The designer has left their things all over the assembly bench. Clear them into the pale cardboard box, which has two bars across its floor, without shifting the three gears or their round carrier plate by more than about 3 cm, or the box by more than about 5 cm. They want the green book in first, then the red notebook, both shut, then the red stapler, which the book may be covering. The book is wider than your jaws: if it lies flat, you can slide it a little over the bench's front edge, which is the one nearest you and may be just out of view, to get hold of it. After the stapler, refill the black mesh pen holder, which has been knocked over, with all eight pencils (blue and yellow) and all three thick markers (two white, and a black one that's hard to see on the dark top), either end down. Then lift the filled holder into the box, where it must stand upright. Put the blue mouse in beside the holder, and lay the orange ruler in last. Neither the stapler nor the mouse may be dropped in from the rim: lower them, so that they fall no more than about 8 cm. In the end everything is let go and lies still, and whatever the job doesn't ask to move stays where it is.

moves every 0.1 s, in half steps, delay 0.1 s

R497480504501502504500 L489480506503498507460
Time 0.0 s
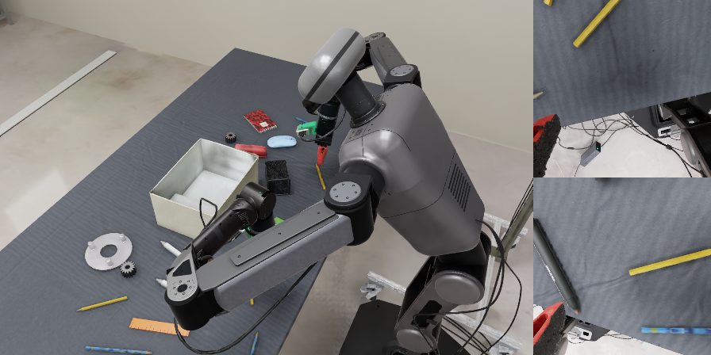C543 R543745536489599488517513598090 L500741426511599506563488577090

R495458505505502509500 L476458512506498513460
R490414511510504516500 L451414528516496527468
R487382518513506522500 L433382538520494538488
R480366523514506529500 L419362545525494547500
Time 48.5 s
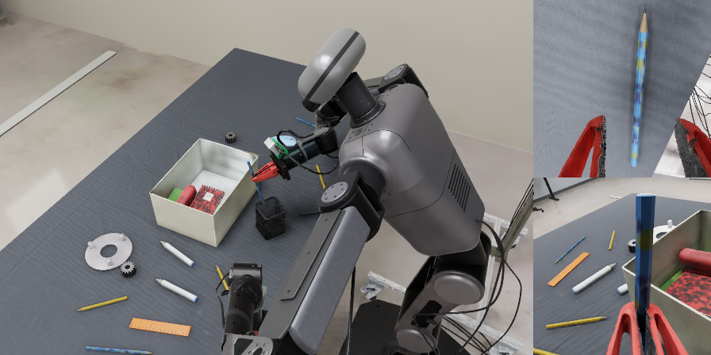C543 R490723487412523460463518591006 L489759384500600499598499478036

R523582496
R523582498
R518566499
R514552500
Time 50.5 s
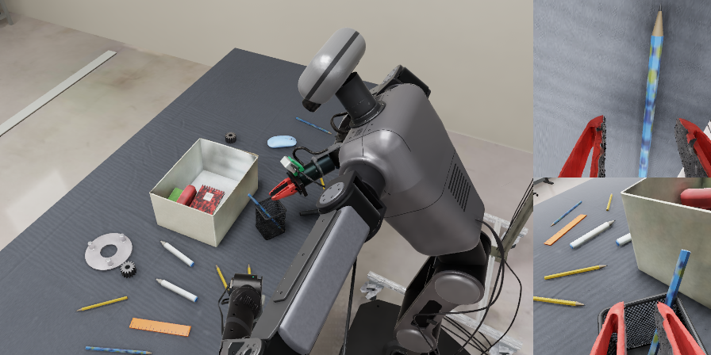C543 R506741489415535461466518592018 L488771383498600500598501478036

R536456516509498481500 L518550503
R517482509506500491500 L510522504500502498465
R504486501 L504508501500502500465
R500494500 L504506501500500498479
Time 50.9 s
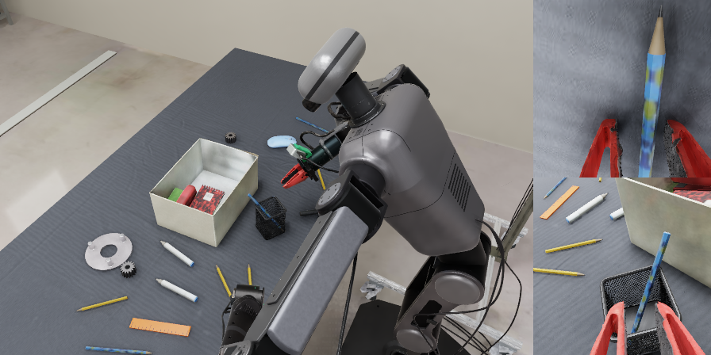C543 R512735493420548464468517593018 L489779383500600499597500477014

L504506501500500498495
L504506501500500498495
L504506503500500498495
L504506501
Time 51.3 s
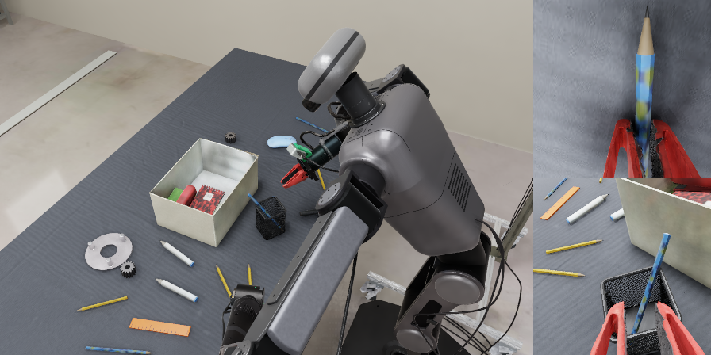C543 R512734493420547464468517593018 L489779383500600500597500477006

L504506501
L504506501
L504506501
L504506501
L504506501
L504506501
L504506501
R507506521501504496517 L504484503
R511510544501506492517 L504460503
R519518590501516484510 L500434522510494502495
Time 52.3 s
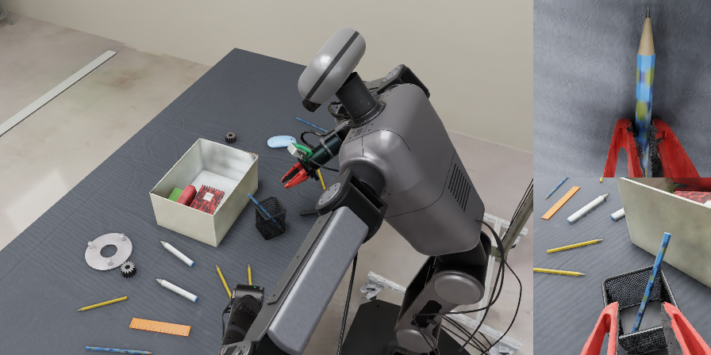C543 R513734494420548464469517593030 L491778384502600500597498477006

R524524626502522478500 L496418538520488503495
R530530649504526474500 L497420579540476503495
R531530657507530473500 L497426613554468505495
R532532661507534471500 L501428626560466504495
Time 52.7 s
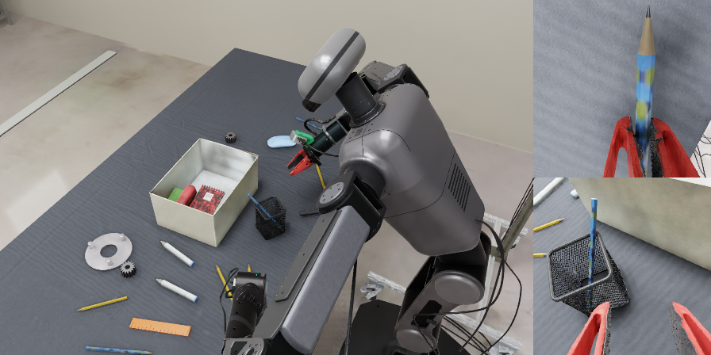C543 R517738511424558471480522595035 L491766393501599515599501486006

R530530661505534468500 L507430629562468502495
R530528659505534468500 L509432629559470502495
R528526661505536468500 L517434631555472499495
R531526657505536468500 L521436639551478496495
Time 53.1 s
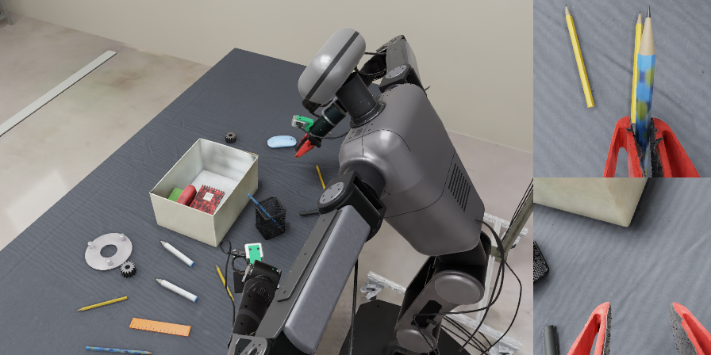C543 R524745543437577488508522597035 L490750421486581557598504518006

R529522655505536470500 L523436644548484494495
R529522653503534472500 L518436647542486493495
R530522651502532474500 L516434651538488492495
R530524651502530476500 L514428658536492494495
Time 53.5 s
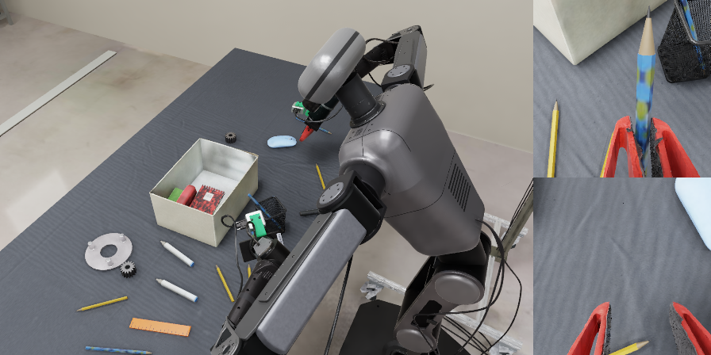C543 R530750568453588500530516594035 L491741443478565573594494533006

R532524649502528476500 L514424660534496493495
R532524649504528478500 L508420657540490501495
R532524649504526478500 L499420654547482508495
R529522632501522480500 L502448620545480510495
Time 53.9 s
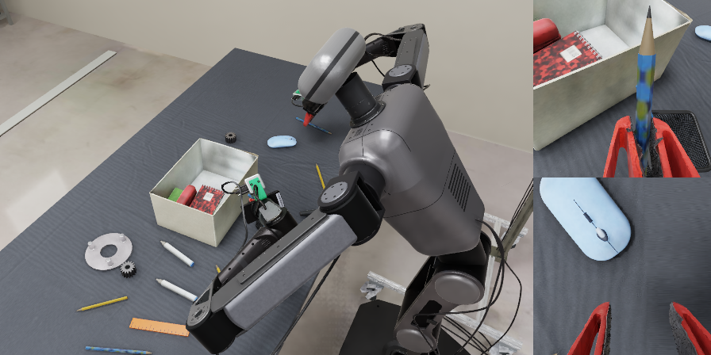C543 R537756600472596509550507586035 L489726474468544584589484543006

R523520615501520484500 L507472590541480511495
R513516579502514490500 L518520548524486502495
R510510552501510494500 L529556521509494497495
R504504523 L530576501
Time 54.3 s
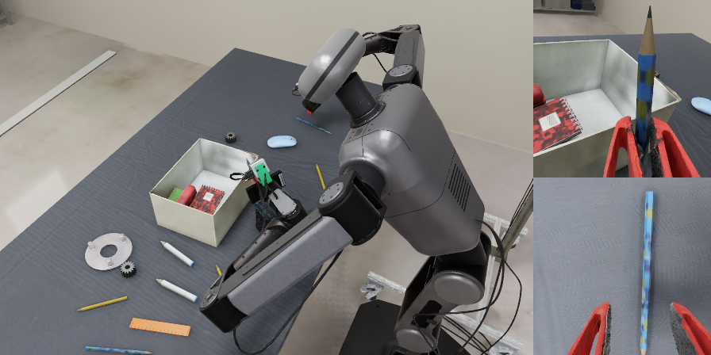C543 R542759620483598512560500580035 L489723489455521587585480549006

R500502512 L529584495
R499500504 L528586490
R501500504 L528586490
L522568489
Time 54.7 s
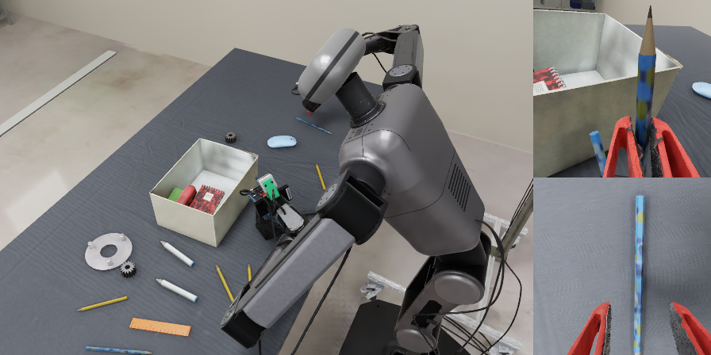C543 R542760621484598512561500580035 L494737489455520587585479549006

L516554490
L507526495500498498514
L503512496500498498514
L500502498500500498510
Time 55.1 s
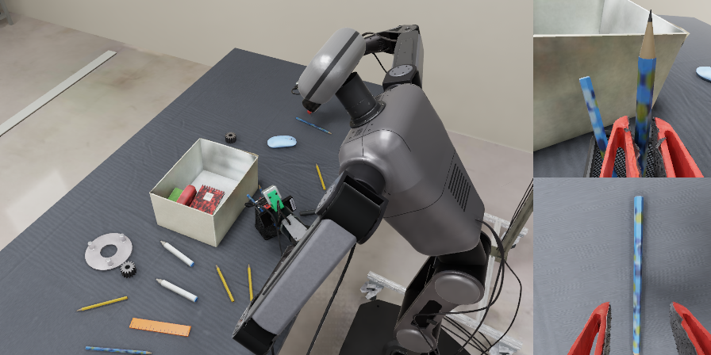C543 R542760622484598512561500579035 L496745488454521586584479550013

hold
hold
hold
hold
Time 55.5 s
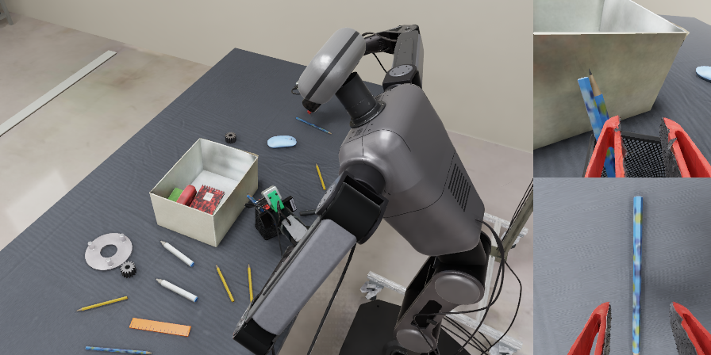C543 R542760622484598512561500579035 L496745488454521586584478550018

hold
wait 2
R495528503 L511488480
R493554507 L523476457
R489584506 L535460433481500491500
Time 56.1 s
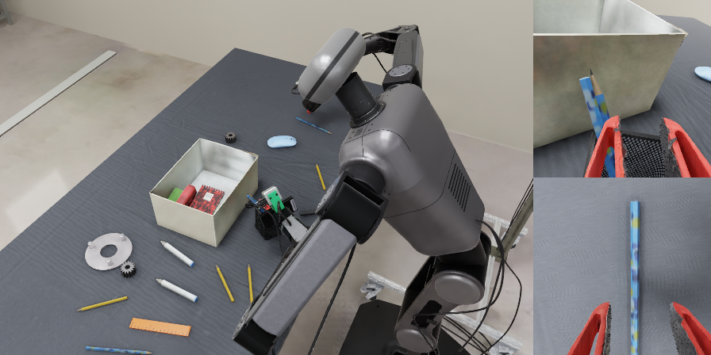C543 R542762623483598513562500579035 L497744486455521587584478549018

R485598506500500498500 L540454419463498482500
R488576502 L532450442473500481500
R488548496 L519458471484502487500
R492522499500498500464 L506478491492500497500
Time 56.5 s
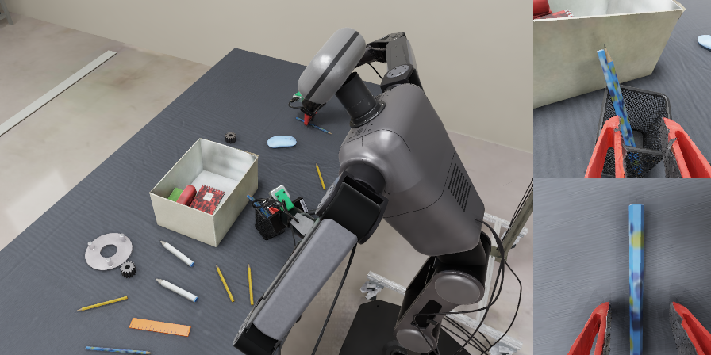C543 R540777624484598513562499579035 L504737472457543579581480555018

R498510500502498500464 L503482505
R502506498500500498478 L502494502
R505506497500500498495
R505506497500500498495
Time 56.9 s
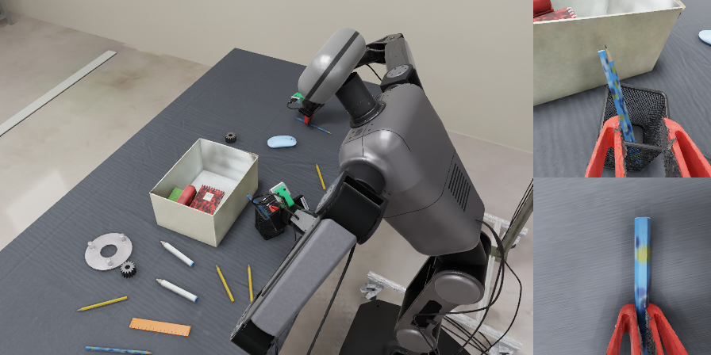C543 R539778625483598513561500579006 L504735472458545579581480555018

R505506497500500498495
R503506496
R503506496
R505506497
R503506496
R503506496
R503506496
R505506497
R503506496
R503482496 L482506487497498495518
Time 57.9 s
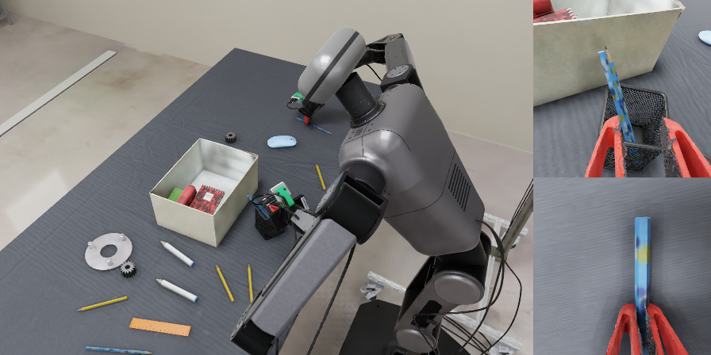C543 R539778625483598514562500579006 L504735472458544579581480555018

R503458496 L464510472491496490518
R491432478499498504494 L420516442484488485510
R480416464502498511494 L388520419479482480500
R468422426503494517494 L360520404472478483500
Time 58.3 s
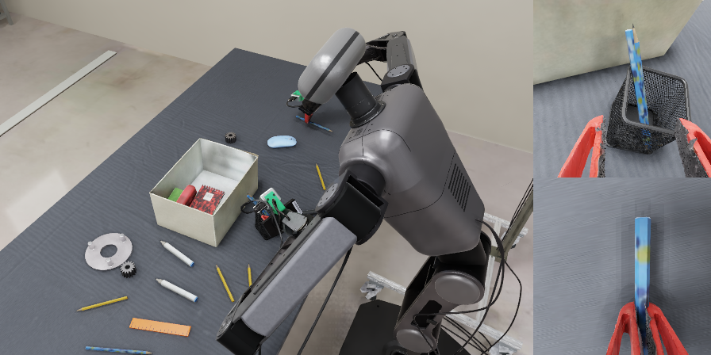C543 R538771621484598513560500580006 L499739465462556574576472559036

R457430394504490523494 L347518398470476483500
R452436372502488525494 L342516399471472481500
R451436368502486525494 L341512397471468479500
R449436368505484529494 L344510401472466475500
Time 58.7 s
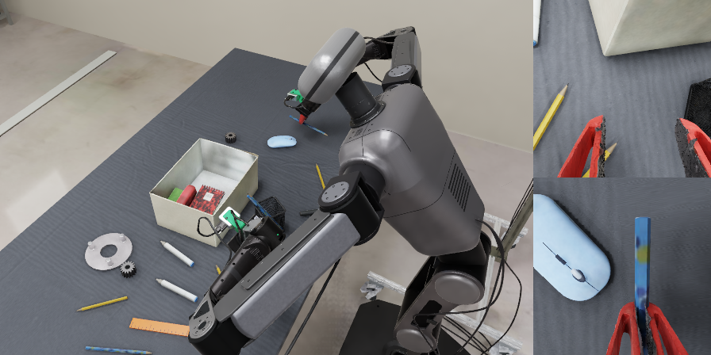C543 R530759599469594514556506583006 L477746448468577556562472573036

R447438366505484531494 L348506404472466473500
R448442362504480535494 L351504410470466471500
R446444359504478537494 L356506415471466469500
R450448352504476539494 L360508418473466469500
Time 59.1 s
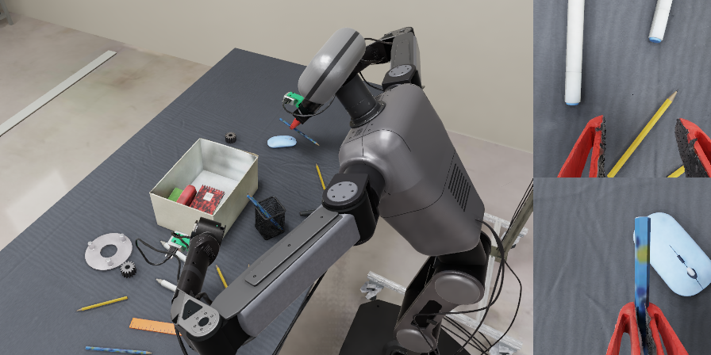C543 R520746575447583515546513588006 L451751428480593531539479590036

R450450352505474541494 L365510421475468469500
R450454348503472543495 L371512420478472474500
R451454346501472543495 L376516419481474479500
R451454346501474541495 L385520414484480485500
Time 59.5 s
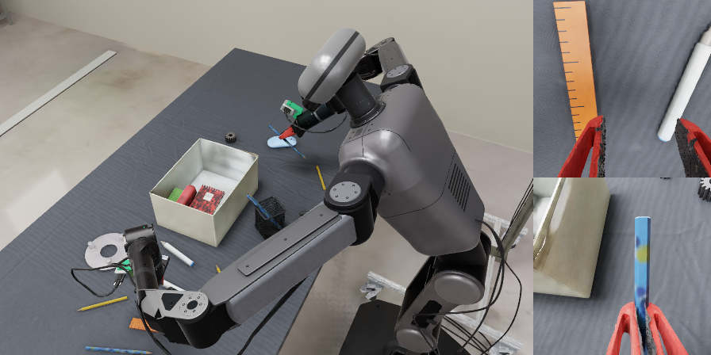C543 R509736549423563510527518595006 L427754410497599510518490598036

R451454344501474541495 L389522413485484491500
R450454338501472543495 L402520419490486498500
R452454340501474541495 L415520427496490501500
R453454344502476539495 L441514450498494502500
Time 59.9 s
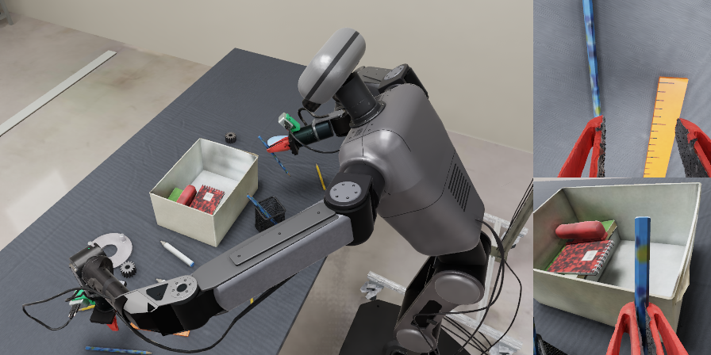C543 R499727521407537498505518598006 L406758392502600501510499600036

R452456350502476539495 L461512467499494504500
R460466372500480535495 L481506493
R469476395501484529494 L492502499
R491512434501490516495
